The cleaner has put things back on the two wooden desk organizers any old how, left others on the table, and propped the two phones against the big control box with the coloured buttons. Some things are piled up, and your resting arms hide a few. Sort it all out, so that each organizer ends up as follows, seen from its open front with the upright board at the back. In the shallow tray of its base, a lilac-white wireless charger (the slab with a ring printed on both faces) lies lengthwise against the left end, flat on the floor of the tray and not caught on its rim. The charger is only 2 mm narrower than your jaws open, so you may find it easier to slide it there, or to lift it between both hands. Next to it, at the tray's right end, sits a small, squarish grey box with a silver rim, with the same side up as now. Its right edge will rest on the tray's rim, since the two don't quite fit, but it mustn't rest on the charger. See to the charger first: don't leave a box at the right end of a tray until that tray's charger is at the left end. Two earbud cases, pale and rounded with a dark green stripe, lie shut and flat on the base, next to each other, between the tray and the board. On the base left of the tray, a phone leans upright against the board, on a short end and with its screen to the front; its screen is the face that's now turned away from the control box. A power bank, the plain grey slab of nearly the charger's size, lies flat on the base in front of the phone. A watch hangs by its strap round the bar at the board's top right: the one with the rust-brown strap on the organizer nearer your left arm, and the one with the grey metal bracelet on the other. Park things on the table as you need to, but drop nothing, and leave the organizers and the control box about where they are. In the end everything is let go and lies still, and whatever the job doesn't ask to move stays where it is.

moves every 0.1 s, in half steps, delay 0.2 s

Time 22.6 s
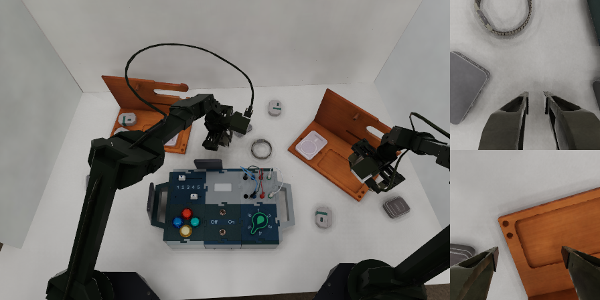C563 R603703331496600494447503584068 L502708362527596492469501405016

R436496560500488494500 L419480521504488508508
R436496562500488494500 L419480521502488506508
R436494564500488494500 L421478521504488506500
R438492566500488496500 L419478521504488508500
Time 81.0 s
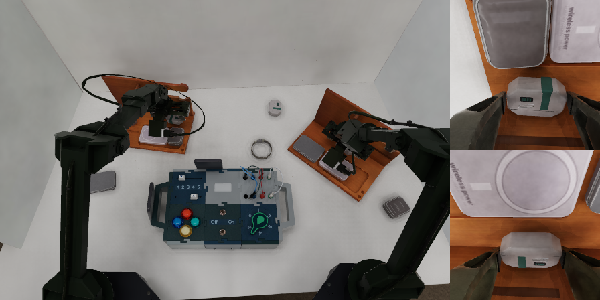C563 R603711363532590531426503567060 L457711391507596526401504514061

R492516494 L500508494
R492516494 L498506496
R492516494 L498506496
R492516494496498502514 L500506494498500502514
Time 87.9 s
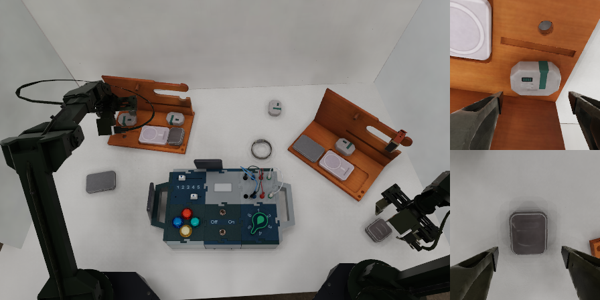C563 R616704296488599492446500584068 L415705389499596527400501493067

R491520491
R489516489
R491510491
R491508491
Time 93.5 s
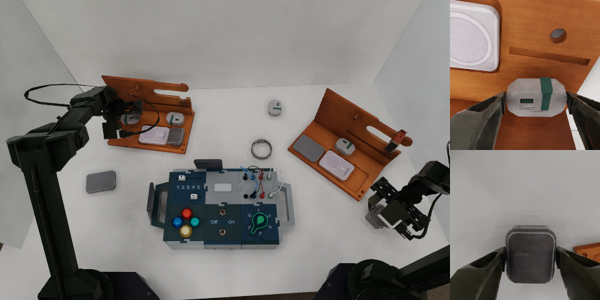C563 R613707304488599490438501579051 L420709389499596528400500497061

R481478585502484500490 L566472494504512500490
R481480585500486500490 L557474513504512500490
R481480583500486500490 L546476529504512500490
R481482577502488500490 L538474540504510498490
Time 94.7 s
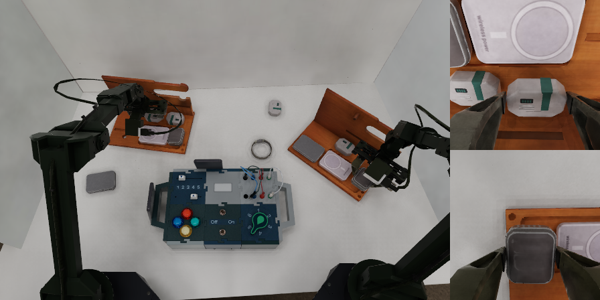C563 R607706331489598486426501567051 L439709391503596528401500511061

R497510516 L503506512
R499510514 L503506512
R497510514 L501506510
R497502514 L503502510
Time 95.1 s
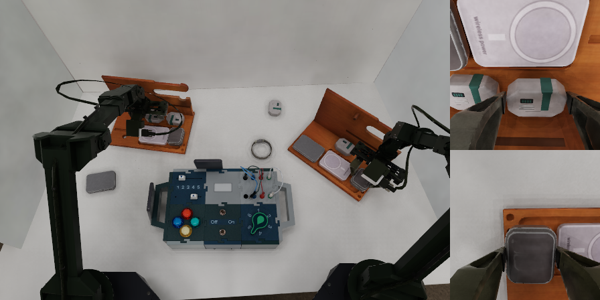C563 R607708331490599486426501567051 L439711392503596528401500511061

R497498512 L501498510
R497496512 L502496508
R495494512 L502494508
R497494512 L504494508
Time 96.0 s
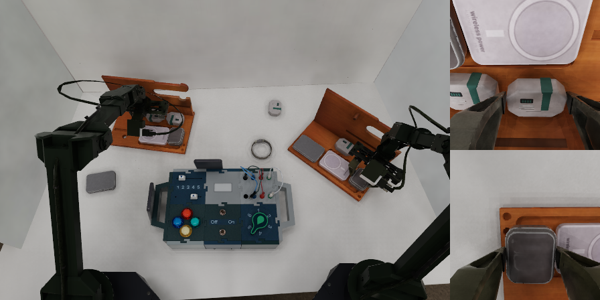C563 R607710332490599487425501566051 L439712393503596529401500511061

R502496504
R502496504
R502498502
hold
hold
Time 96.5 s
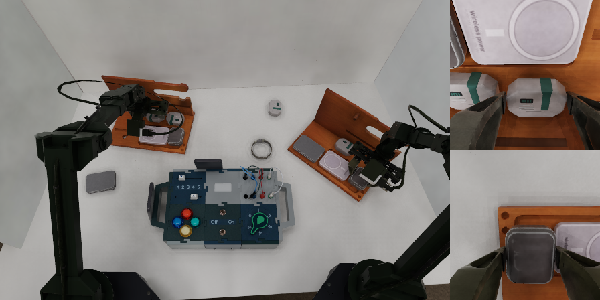C563 R607709333490599488425501566051 L439711393503596529401500511061

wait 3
R504504498500498502490 L496504498
R508508496 L494504498498498500490
R506514496 L494508496
R504520496 L494514496
R500520494 L496512498
R500516494 L496508500
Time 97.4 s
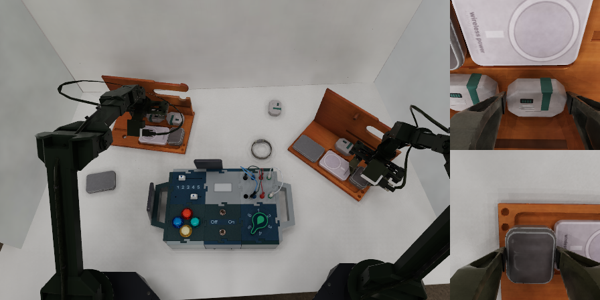C563 R607710333490599489424499565051 L439712393503596529401500512061

R500512492 L496502500
R500512492 L496502500
R500512492496500502514 L496502498500500500514
R500512492496500502510 L496502498500500500508
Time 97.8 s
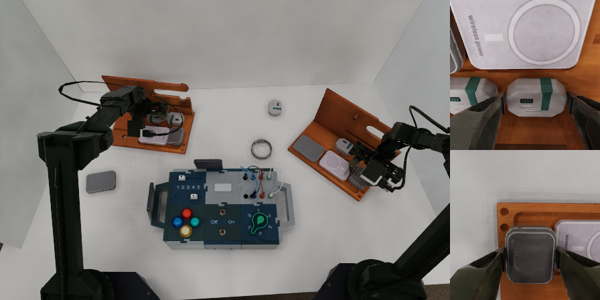C563 R607710333490599489424499565051 L439713393503596528401500512061

R500508496498500502507 L498502500500500500507
R500504498 L496502498
L496502496
hold
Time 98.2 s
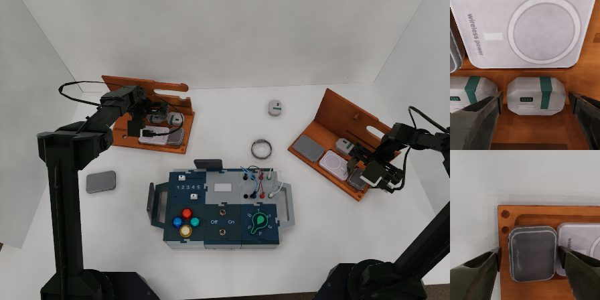C563 R607712333489599488424499565061 L439713393503596529401500512067

R502490504502500498500 L498490502
R504478506 L498476506502500500500
R502460506 L498474506
R502444506 L498472508
R502444506504510496500 L497462510
R502452504504522494500 L497456510
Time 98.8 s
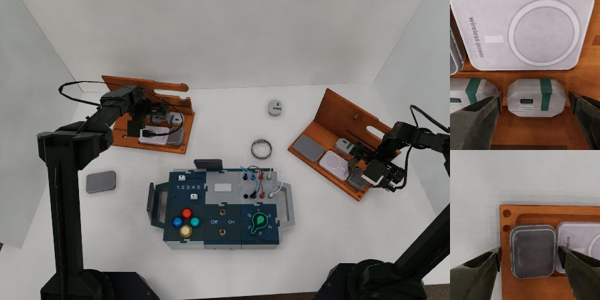C563 R607709333489599487424500564061 L439713393503596528401500512067

R502460502504534492500 L497448512
R502468496505540490500 L497444512506498500500
R502472492505542490500 L500444508506500500500
R503474490505542490500 L500446506
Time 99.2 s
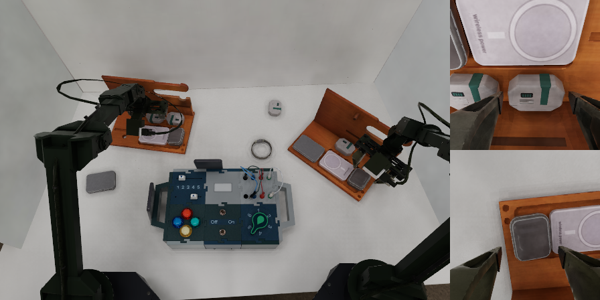C563 R608702334491599491435501576061 L439710392503596527401500512067

R503476490505544490500 L495460486502508502500
R503476488505544490500 L492468471498516506500
R501476488506542492500 L486474463498520506500
R501478488506542492500 L484476461498520506500
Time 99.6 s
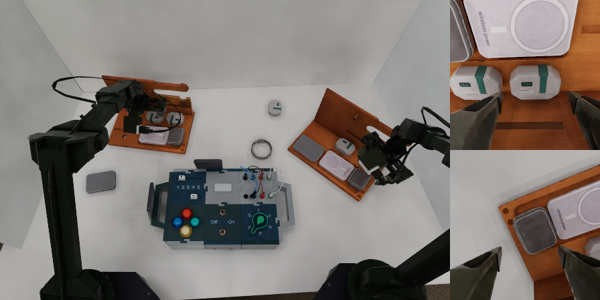C563 R609698332495600495459503591061 L439706391503596527401499515067

R503478490506544492500 L480480463498520506500
R505478490506544492500 L478480463498520504500
R503478490506544494495 L476482462496518504500
R503478490506544494495 L476480464498518504500
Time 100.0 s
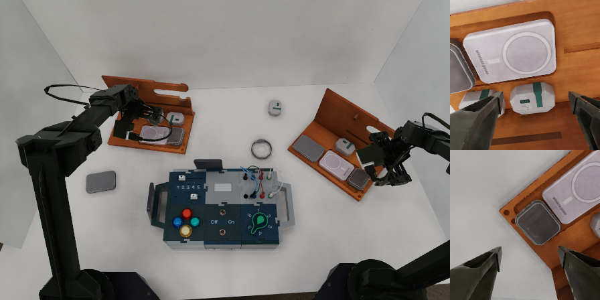C563 R609695331499600499486501599061 L436706383503597523404496529067

R502478492508542494500 L476482464498520504500
R502476494508542494500 L476484464498520504500
R504476496508544496500 L474486464496520504500
R504478496508544496500 L472486462496518504500
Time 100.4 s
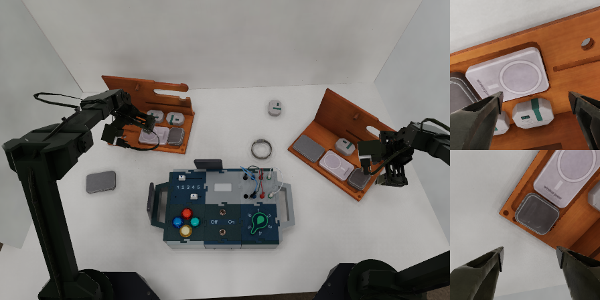C563 R610691330502600502514498599056 L432705377503598519409495541067

R504478498510544497500 L472484462496520504500
R504478498510544497500 L472486462496520504500
R504476500510544497495 L474488462496520504500
R504478502510544497495 L474488462496520504500
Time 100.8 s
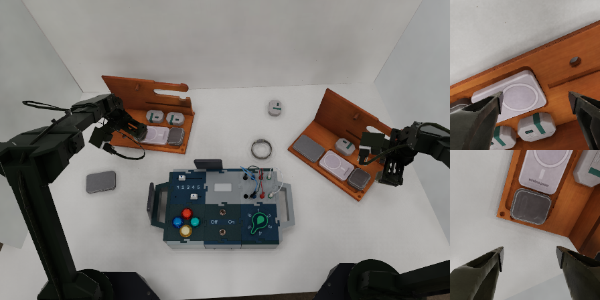C563 R611688330506600506541492591056 L428705370503599516416494553067

R504478502512542499500 L474488460494520502500
R502480504512542499500 L474488460494520502500
R504480504512542499500 L472488460494520502500
R504478508512542499500 L474490460496520502500
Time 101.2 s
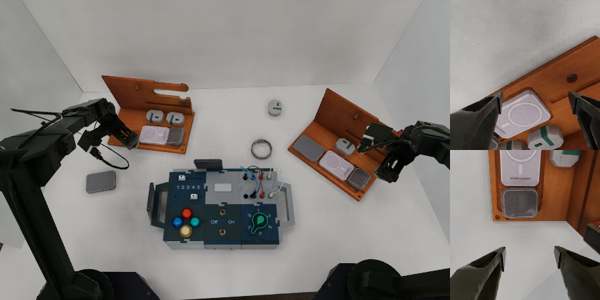C563 R612684330509599510565487575052 L423705363503599512424495564067

R502478508512542501500 L474490460496520502500
R501480510514542501500 L474492460496520502500
R499478512514542501495 L472490460494520502500
R499478516516542501495 L474490460494520502500
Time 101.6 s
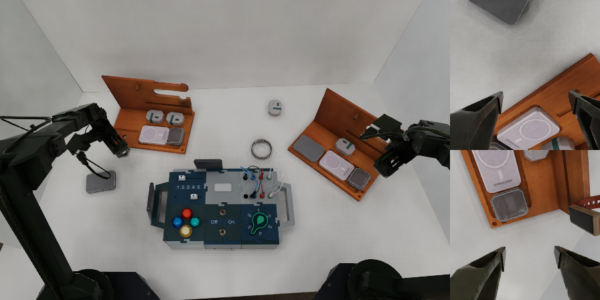C563 R614681331513598512583483553052 L419705357503600508433496574067

R499478518516540501500 L472492460494520502500
R501478520516540501500 L472492458494520502500
R501476522518540501500 L472494458494522502500
R501474524518542501500 L475492456494522502500
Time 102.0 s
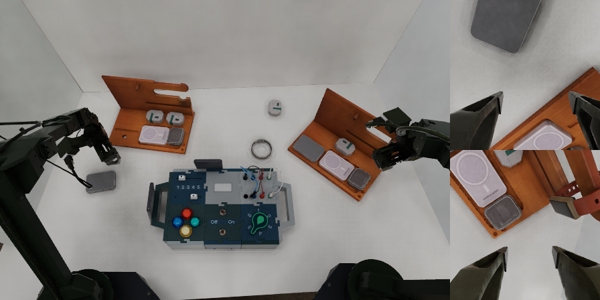C563 R614679332516598515594480526047 L414705350503600504443499582067

R500474526518540501500 L475496456494520502500
R502476528520540501500 L474494458494520502500
R502476528520540501500 L474496458494520500500
R502476528522538501500 L474496458494522500500
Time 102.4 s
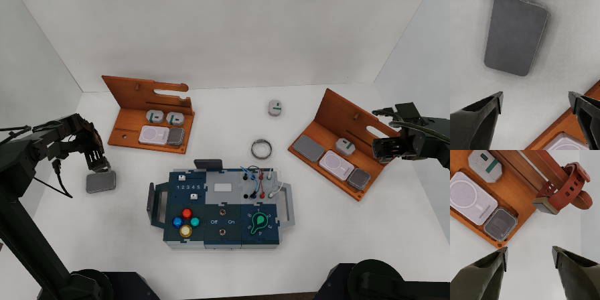C563 R615676335519596518598481498047 L410705343503600500455502589067

R502476530522538503500 L475500456494522500500
R502476530522538503500 L477502457494520500500
R502478530522538503500 L478510463494520500500
R500480530520534503500 L482514469494518500500
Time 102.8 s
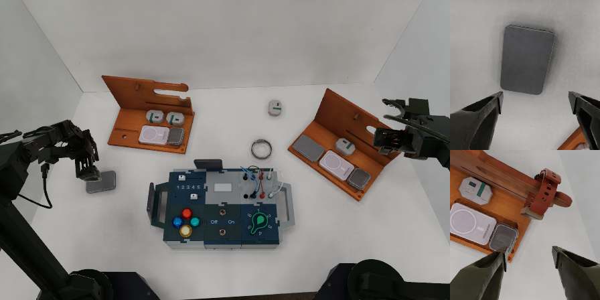C563 R616674338523595522594484470047 L406705336503600495468505594067

R500484526516524501500 L489514477496514500500
R500490526516524503500 L495520484496508500500
R500496526518528503500 L499524486
R501498522514522503500 L501524488
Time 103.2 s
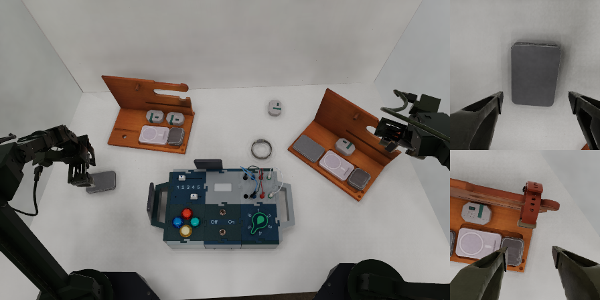C563 R617672341526593525585490449047 L403706333502600494477507597067

R499504520510512501500 L501522488
R501508516508508500500 L501520488
R499512516508508502500 L501522488
R499514514506508502500 L503520488
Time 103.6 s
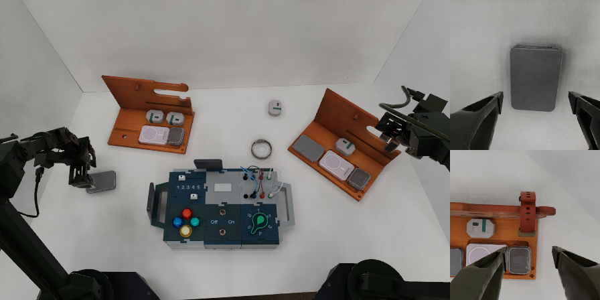C563 R618672343528592528577495437047 L402709333502600494478507597067

R500512508504504500500 L501516488
R498506506 L503514488
R498504504 L503510488
R496504502 L503510488
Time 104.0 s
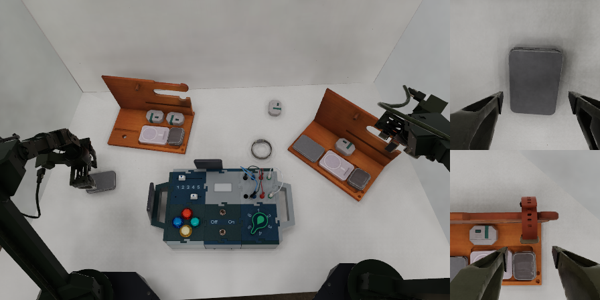C563 R619674345529591529575498433047 L402710332502600494478507597067

R496504502 L503510490
R496504502 L503510488
R496502502 L502506492
R496502502 L500504494
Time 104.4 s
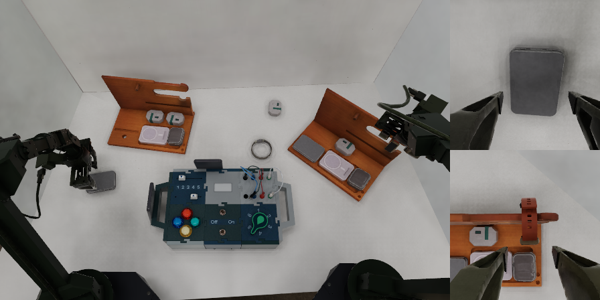C563 R619674345529591530575498433047 L402711332502600493478507597067

L500504496
hold
hold
hold
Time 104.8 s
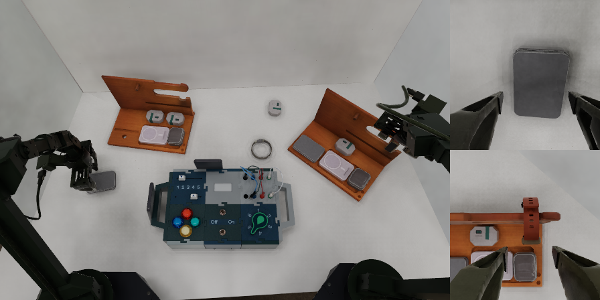C563 R618674345529591530575498434047 L403711331502600492478508597067

hold
R502506498502498502500
R502510496502494504500
R504510496
R508510498
R510514501
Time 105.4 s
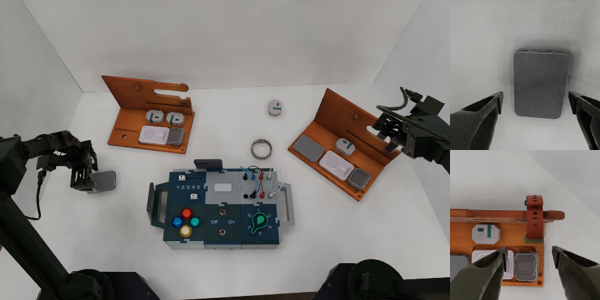C563 R618675345527591531577499436047 L403712331503600492478509597067

R508512500
R510512501
R510514501
R510512501
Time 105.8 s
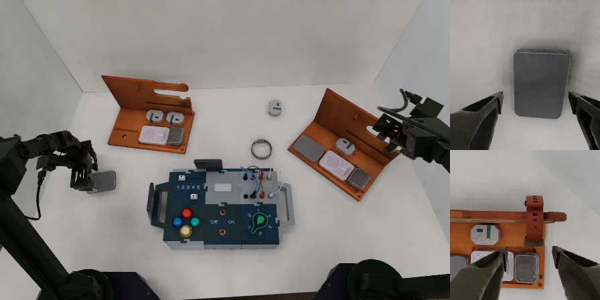C563 R618677346526591532577500436047 L403712331503600492478509597067

R510514501
R512514503
R510512503
R510512503
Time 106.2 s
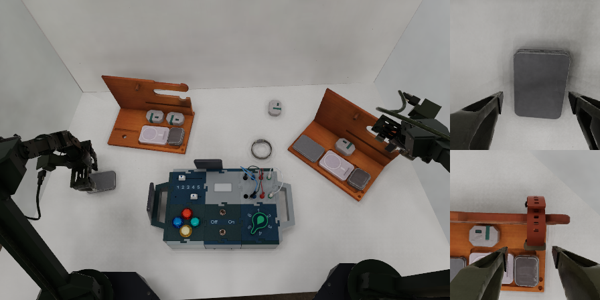C563 R618679346526591532577500437047 L403712331503600492478509597068

R512512503
R512512503
R510506503
R508502500
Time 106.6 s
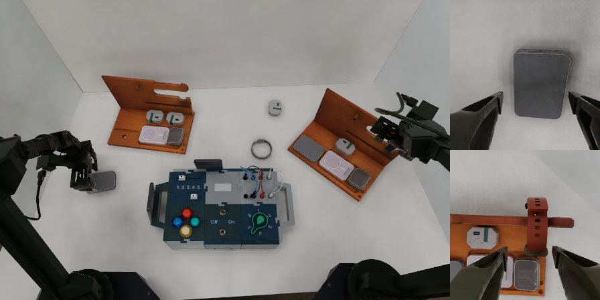C563 R619682347526591531578500437047 L402712331503600492478509597068

R508500498
R506498500
R508498500
R508498500
R506498500
R504496502
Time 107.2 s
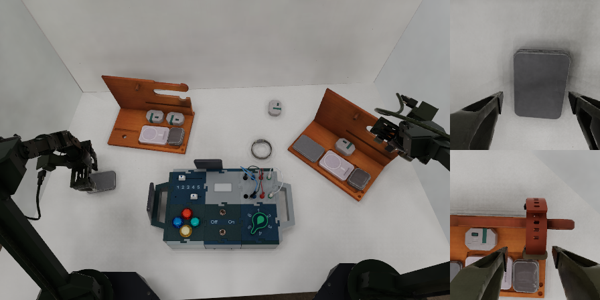C563 R620683347526591531577500436047 L402712331503600492478509597068

hold
hold
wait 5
R500500500502500500463
R500500500502500500463
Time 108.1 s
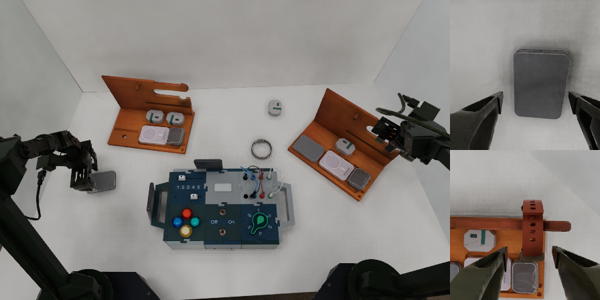C563 R620683347526591531577500436047 L402712331503600492478509597068

R500498500502500500477
R500500498500500500488
R500500498500500500488
R500500498500500500488
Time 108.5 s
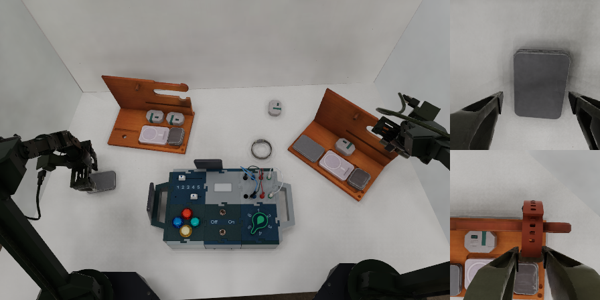C563 R620683347526591532577500436023 L402712331503600492478509597068

R500496498
R500492498
R500486500
R502482502
R502482504
R506478508
R505476510
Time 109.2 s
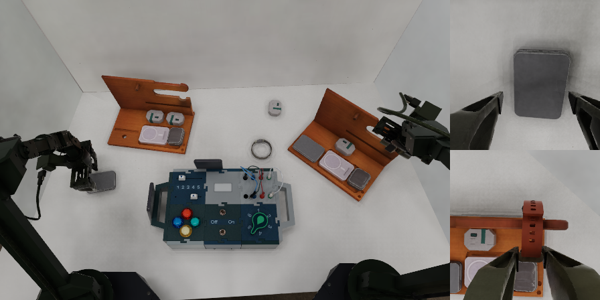C563 R620682346526591531577500436023 L402712331503600492478509597068

R503476510
R506482506
R506488502
R510490501
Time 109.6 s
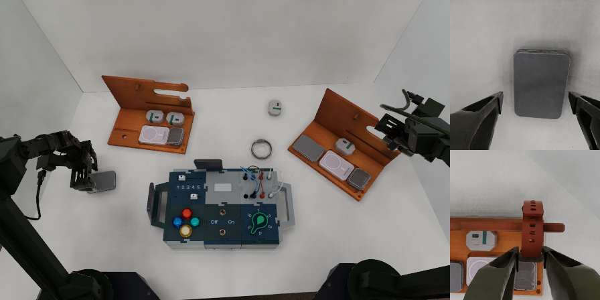C563 R621679347526591531577500436023 L402712331503600492478509597068

R512490497
R510492497
R510494495
R508498492
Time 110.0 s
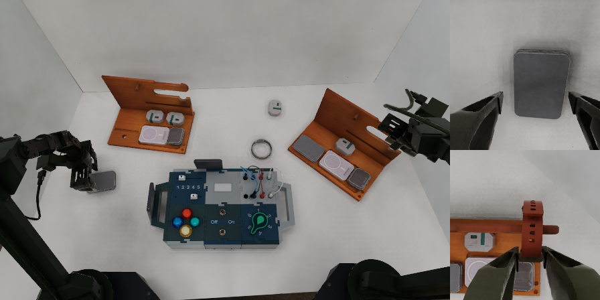C563 R622678346526591531577500436023 L402712331503600492478509597068

R511498491
R511500489
R511498489
R509498491
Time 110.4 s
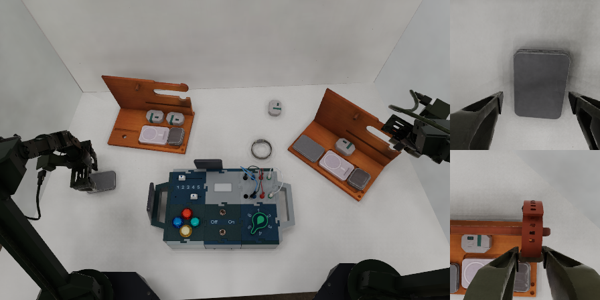C563 R624678345526591532577500436023 L402712331503600492478509597068

R511500489
R511498489
R511500489
R511498489
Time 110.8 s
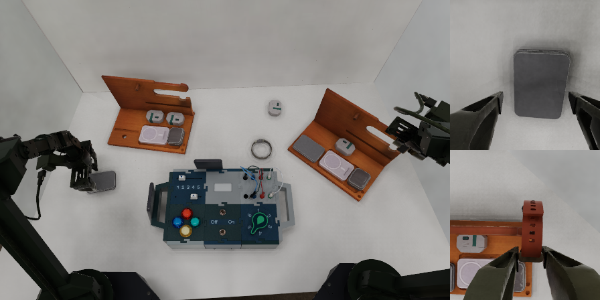C563 R626678344526591532577500436023 L402712331503600492478509597068

R509500489
R509500489
R504500492
R502500496
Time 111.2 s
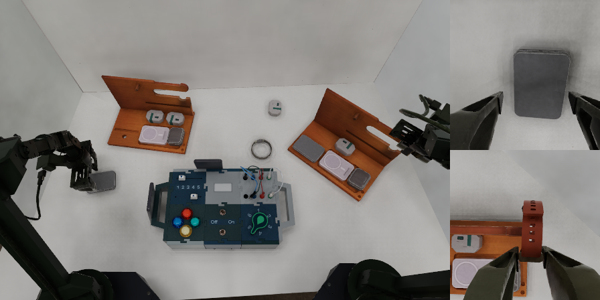C563 R628678342526591532577500436023 L402712331503600492478509597068

hold
hold
hold
hold
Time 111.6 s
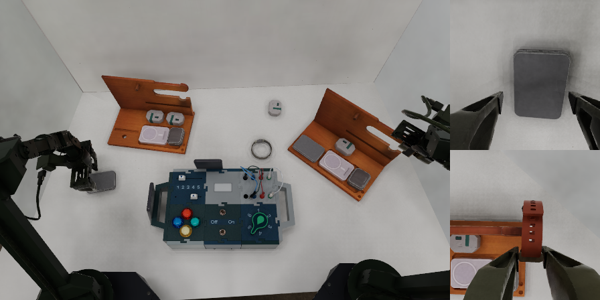C563 R629678341526591532577500436023 L402712331503600492478509597068

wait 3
R504500494
R511500489
R519498477
R528500470
R499500458
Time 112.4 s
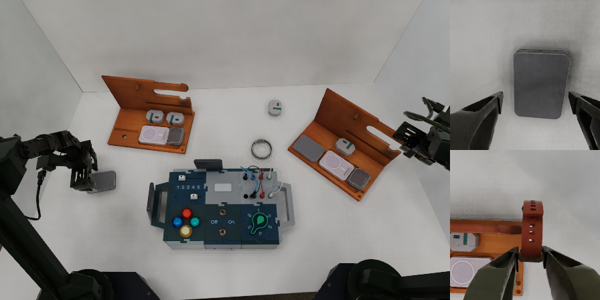C563 R630678340526591532577500437023 L402712331503600492478509597068

R465500448
R441500446
R454504465
R447504481
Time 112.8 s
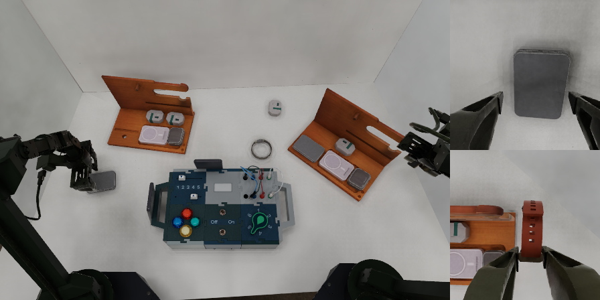C563 R629677332526591532576501435023 L402712331503600492478509597068

R431506486
R415506487
R438506492
R440506500
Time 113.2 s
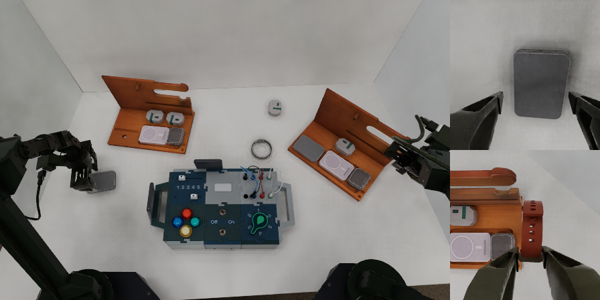C563 R619677328527591533575502434023 L402712331503600492478509597068

R434508506
R415508511
R440506506
R441506508498492498490
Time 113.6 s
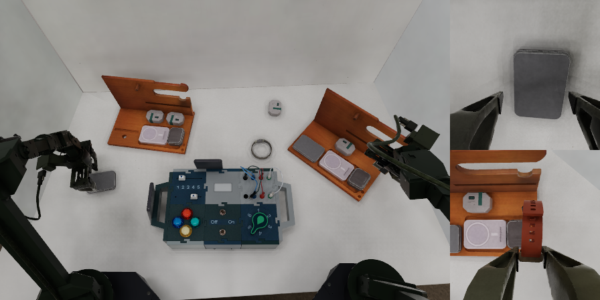C563 R608677328527591533575502434023 L402712331503600492478509597068

R437506514500492498490
R419508521500490500490
R441510516498492500490
R442506525502488498490
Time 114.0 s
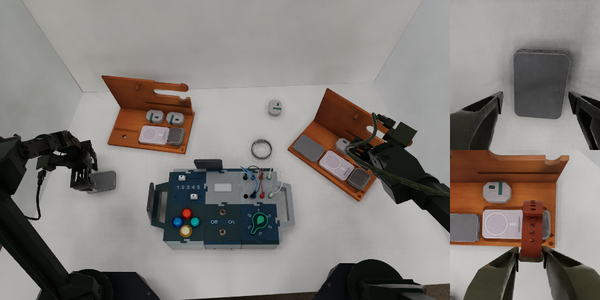C563 R596677330526590535577503437023 L402712331503600492478509597068

R438504530506486498490
R420504537506480498490
R440502528504484498490
R440504528504486498490
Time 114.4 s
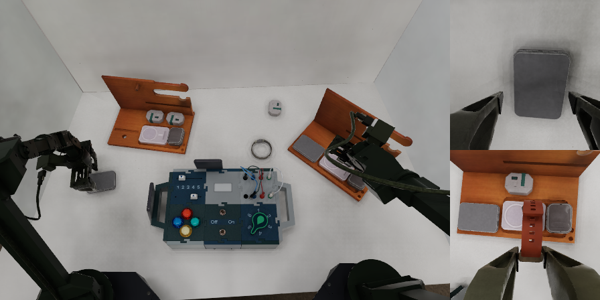C563 R586678334523589539581504442023 L402712331503600492478509597068

R436504534508486498490
R419504541508480498490
R440504530506484498490
R440504532506486498490
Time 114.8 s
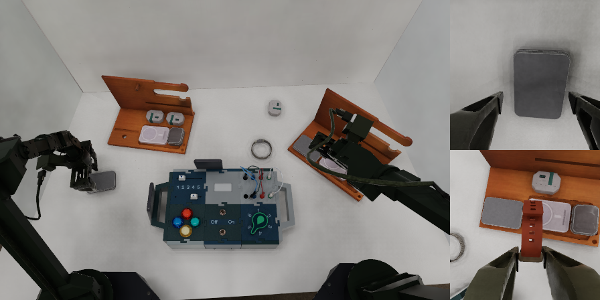C563 R575678339520587544586507449023 L402712331503600492478509597068

R434504536508486498490
R419502543510482499490
R440502530506484498490
R440504532506484496490
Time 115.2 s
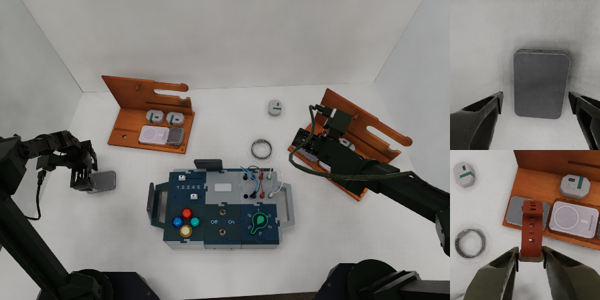C563 R565678344516585550590509456023 L402712331503600492478509597068

R434504538508486496490
R419504543510482497490
R438500532508486498490
R438502532508486496490
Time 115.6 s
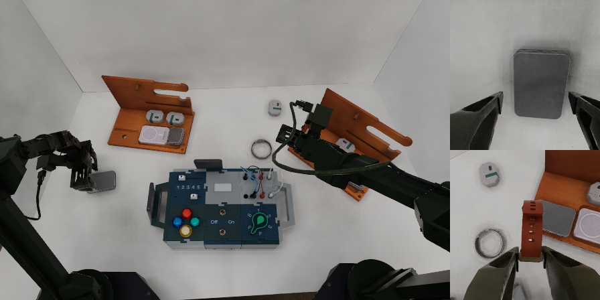C563 R555678350512583555593510464023 L402712331503600492478509597068

R432502538510486497490
R419502541512482497490
R438502530510486497490
R438500532510486497490
